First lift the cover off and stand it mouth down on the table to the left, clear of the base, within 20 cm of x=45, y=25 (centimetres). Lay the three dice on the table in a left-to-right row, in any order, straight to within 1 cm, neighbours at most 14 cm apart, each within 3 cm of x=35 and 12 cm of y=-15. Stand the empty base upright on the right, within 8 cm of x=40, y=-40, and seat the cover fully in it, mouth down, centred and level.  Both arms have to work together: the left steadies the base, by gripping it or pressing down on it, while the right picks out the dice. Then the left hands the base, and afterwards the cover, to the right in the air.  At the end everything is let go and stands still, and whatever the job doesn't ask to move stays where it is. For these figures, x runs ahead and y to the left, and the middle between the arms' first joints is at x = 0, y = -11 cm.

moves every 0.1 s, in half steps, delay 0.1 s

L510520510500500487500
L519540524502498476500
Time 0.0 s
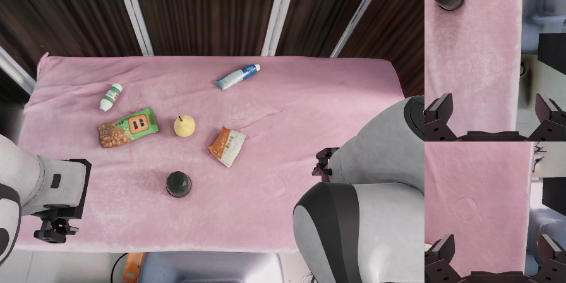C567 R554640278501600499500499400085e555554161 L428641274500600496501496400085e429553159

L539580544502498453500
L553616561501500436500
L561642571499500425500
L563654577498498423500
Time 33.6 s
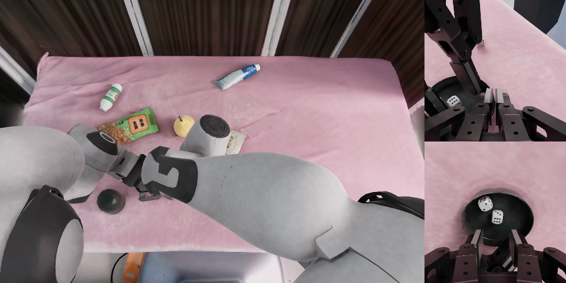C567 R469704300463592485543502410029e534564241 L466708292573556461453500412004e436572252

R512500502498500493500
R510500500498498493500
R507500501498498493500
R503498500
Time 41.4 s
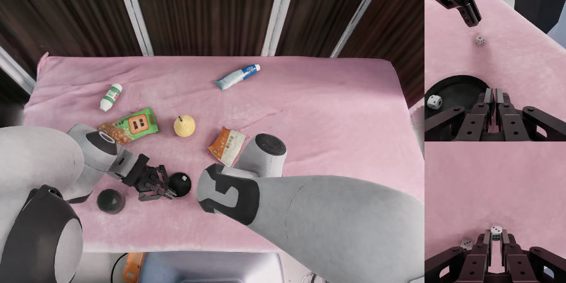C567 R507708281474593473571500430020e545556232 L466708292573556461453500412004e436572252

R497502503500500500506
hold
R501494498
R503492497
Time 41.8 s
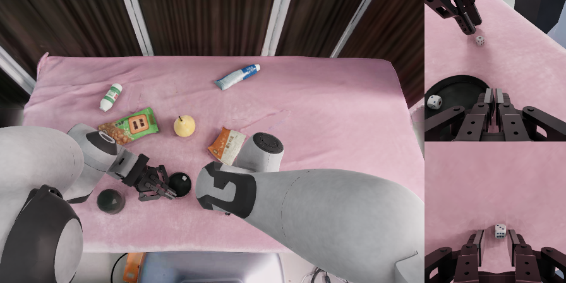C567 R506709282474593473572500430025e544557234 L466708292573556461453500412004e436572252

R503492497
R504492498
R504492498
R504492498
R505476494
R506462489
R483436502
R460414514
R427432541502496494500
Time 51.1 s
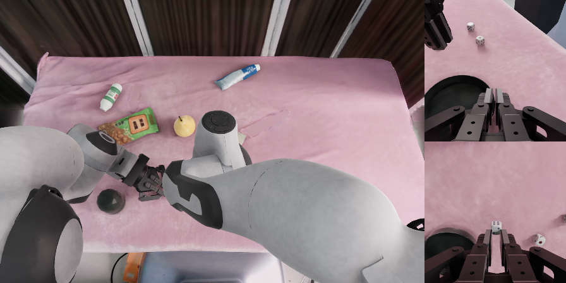C567 R496701296484598486565499424009e540557232 L466708292573556461453500412004e436572252

R636484407502574501491
R604496423502552501491
R579506441502532501491
R546512460502518501491
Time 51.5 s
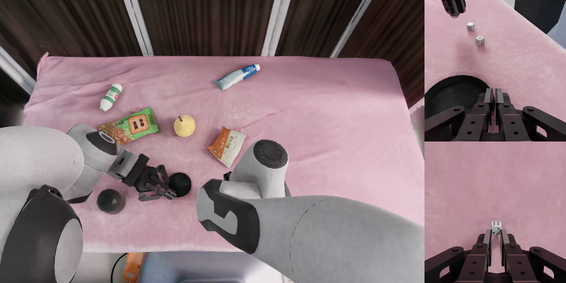C567 R513703286482598491543500410009e545552224 L466708292573556461453500412004e436572252

R523516478500510503491
R510512488500506503491
R504514493500506503491
R502514494499506504491
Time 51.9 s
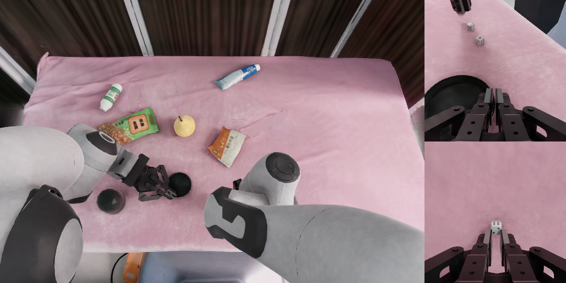C567 R518706282482598492540500408009e545552223 L466708292573556461453500412004e436572252

R501512493497504503491
R495508496
R489502501
R487498503
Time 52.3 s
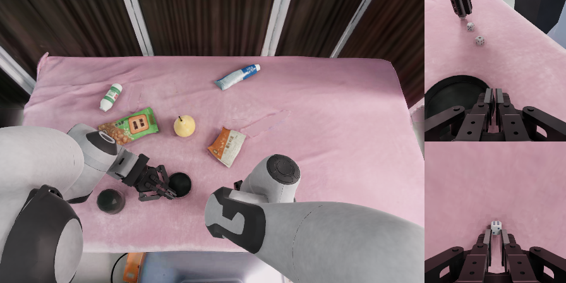C567 R518708282482598492540499408009e545552225 L466708292573556461453500412004e436572252

R489498504
R487498503
R489498501
R489498501
R489498501
R489498501500504503516
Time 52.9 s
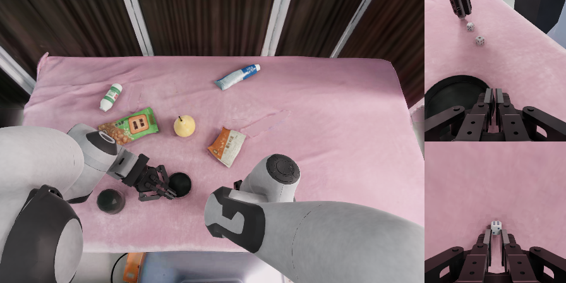C567 R518708282482598492540500408009e545553225 L466708292573556461453500412004e436572252

R492498501500504503516
R496500499499504502516
R500500500499502502506
hold
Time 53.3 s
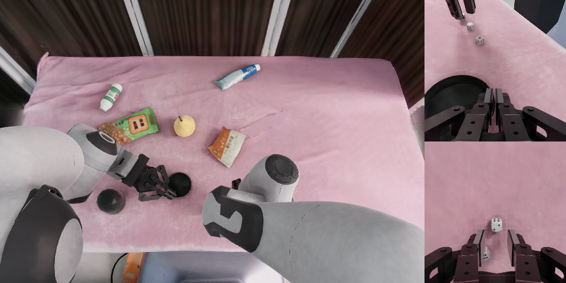C567 R516707282481598492538500407025e545553225 L466708292573556461453500412004e436572252

hold
hold
hold
hold
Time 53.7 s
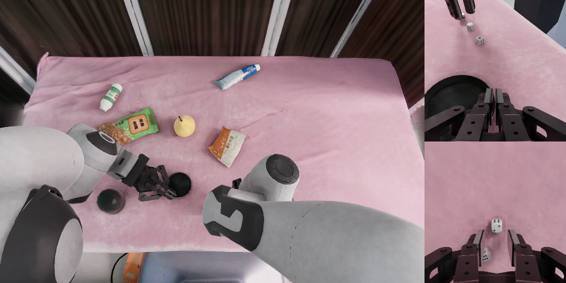C567 R517707282481598492537500407025e545553225 L466708292573556461453500412004e436572252

hold
hold
R499484494 L501488496
R502468491 L502474491
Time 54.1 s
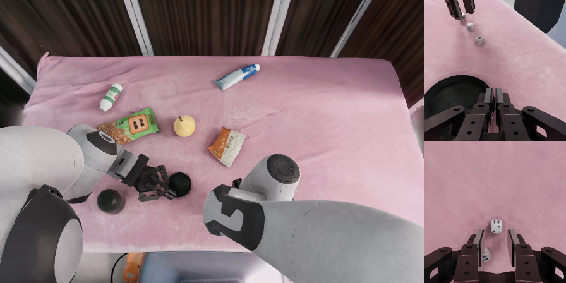C567 R517707282481598492538500407025e545552225 L466708292573556461453500412004e436572252

R509444492 L512450489
R517420495 L523426488
R519392502 L540406486
R521374506504502498500 L552396481
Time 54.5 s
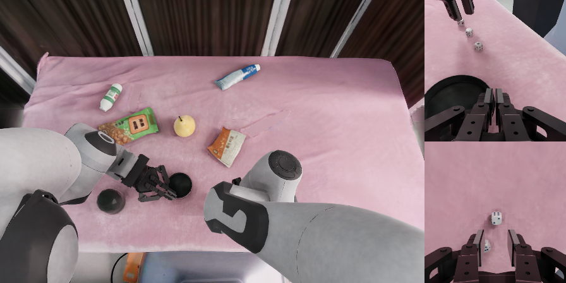C567 R516703282479597490538499408025e546551221 L467704291573556461452501412004e436569249

R494382523502516504500 L552410481497486500496
R466398539500526513500 L546428478496474499496
R438422558498534519500 L548448480496458499496
R415440570494538523500 L551458482497442497496
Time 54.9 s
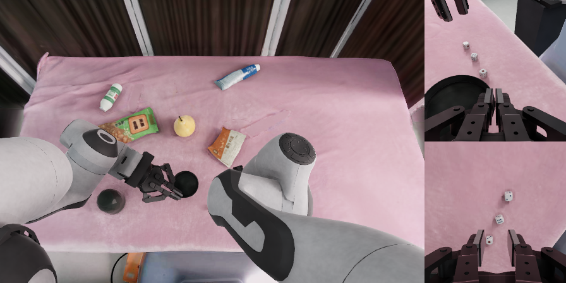C567 R512686289471596493530502405025e549548210 L474693289575557466458501409004e436561239

R404454574493540525496 L559464481497436497496
R397462576490540525500 L563464477497434497496
R410476566491534521495 L562462478495438496496
R426484553489526517500 L555462480495444496496
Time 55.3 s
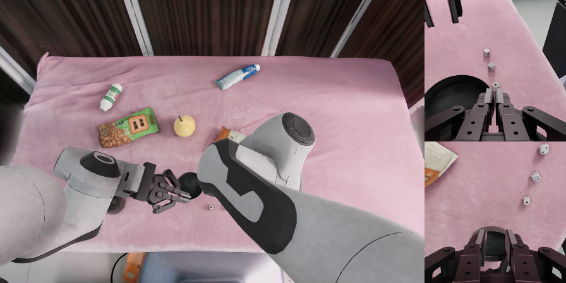C567 R500679299458591498513504401021e548548212 L480692286581557487483501402004e436556230

R438508532492518509500 L539466490495462496496
R442524514495512503500 L523468501495476496496
R445534501496508499500 L514472511497484495496
R447538498497506497500 L512474520497486495496
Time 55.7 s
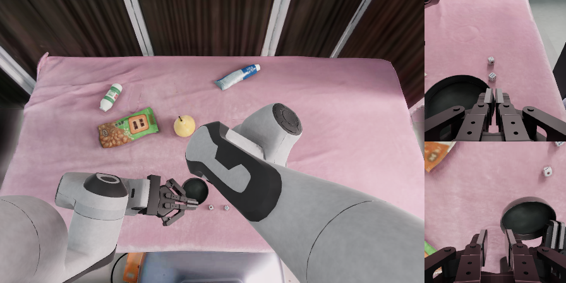C567 R490679304452588498505501400020e546550218 L485691282581558498497501400004e436552223

R463526501498506496500 L513478519498488493496
R479514504500506497500 L513478519498488493496
R492504506500506497500 L511480514499490494496
R498498506503506497500 L509484508500494497496
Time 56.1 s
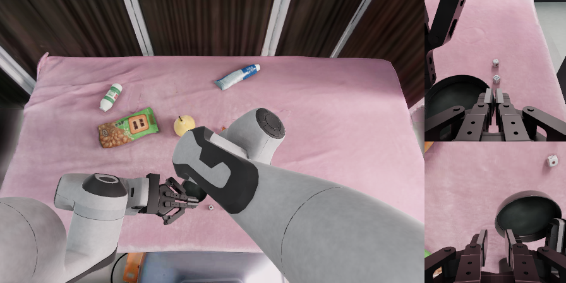C567 R485683303452588497505499400020e543552223 L485689284582557501501500400004e436552222

R499496504503506497500 L505488504
R500496503503504497500 L503494500
hold
L497504497
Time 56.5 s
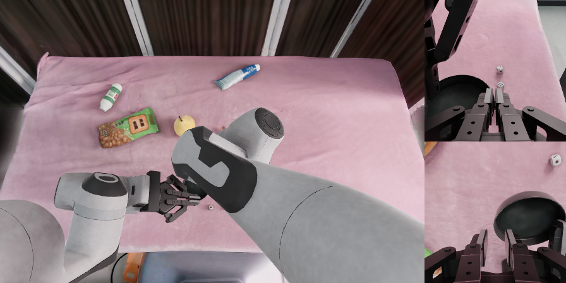C567 R485683304452588498504500400020e543552223 L486687285583556503503500400004e435551221

L497504497
R504498498 L497504500
R507498498
R507498498
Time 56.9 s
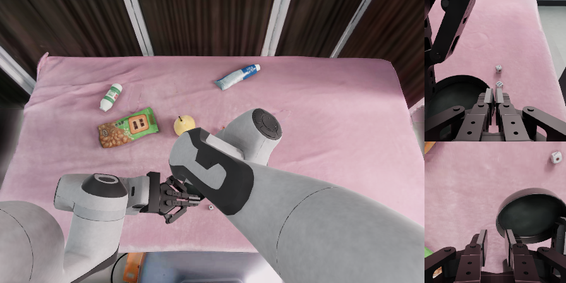C567 R484683304453588499503500400020e543552223 L486687284583556503504499400004e435551220

R505498497
R504498495
R502498494
R502498494
R502498494
R504498495
R503498497
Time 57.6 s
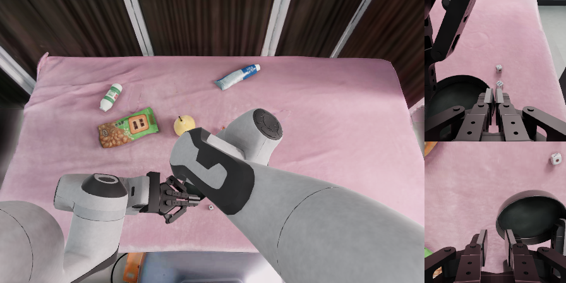C567 R484683304453588499503500400020e543552223 L486688284583556503504500400004e435551220

hold
hold
hold
hold
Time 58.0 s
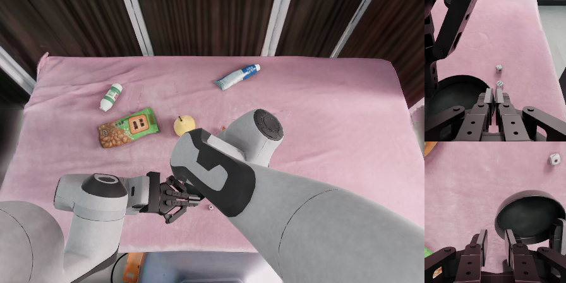C567 R485683304453588499503500400020e543552222 L486688284583556503503500400004e435551220

hold
R500508503
R501514506
R501520506
R501524508
R500530510
R500532513
R499534514
R499532514
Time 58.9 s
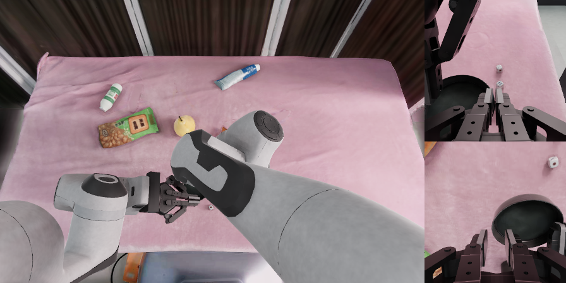C567 R485684303453588498504500400020e543552223 L486687284583556503503500400004e435551220

R497526510
R498518506
R496516507
R496514507
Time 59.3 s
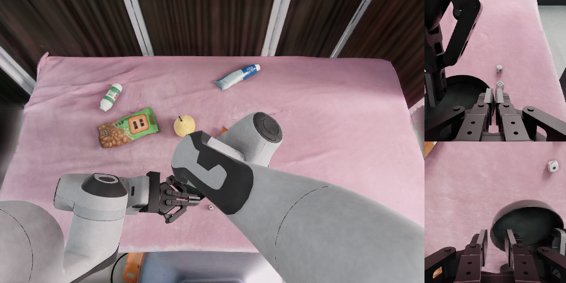C567 R486686303454589498504500400020e543552224 L486687284583556503503500400004e435551220

R495514509
R495512509
R495512509
R495512509
R495512509500502503487
R494512508499502502487
R494508508499502502489
R493506502
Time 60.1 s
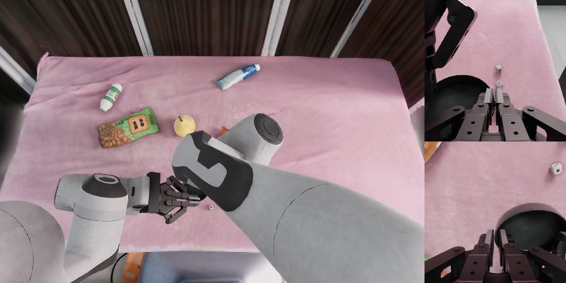C567 R486687304454589499503501400007e542553225 L486688284583556503503500400004e435551220

R494502501
R494500501
R496498502
R497496500
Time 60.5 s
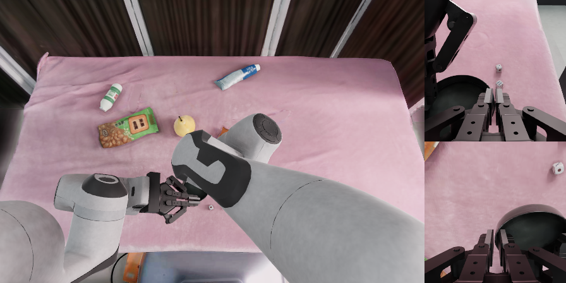C567 R485688304454589499503500400007e542553226 L486688284583556503503500400004e435551220

R498496499
hold
R500496497499500502493
R500498497499500502493
R500498497499500502493
